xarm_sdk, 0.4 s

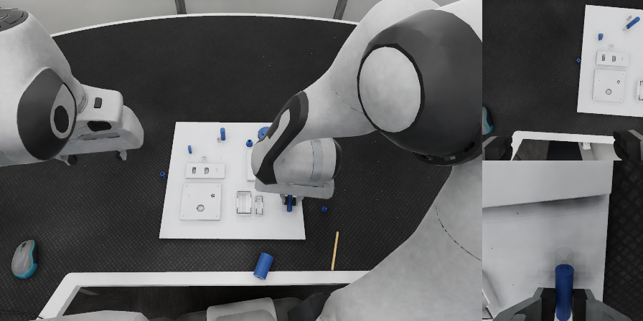R 302 -169 33, -36 10 -93, -26 -97 0, 12. L 330 240 311, -2 0 -100, -3 -100 0, 78. Camera -11 13 809, 51 -8 -86, -14 -99 0
right.set_servo_cartesian([302.0, -168.8, 33.0, -179.9, 21.8, -15.0])
right.set_gripper_position(135)
left.set_servo_cartesian([329.6, 239.7, 311.3, 179.9, 1.0, -1.7])
left.set_gripper_position(850)

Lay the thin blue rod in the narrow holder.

right.set_servo_cartesian([303.8, -110.5, 70.8, -180.3, 26.0, -10.7])
right.set_gripper_position(0)
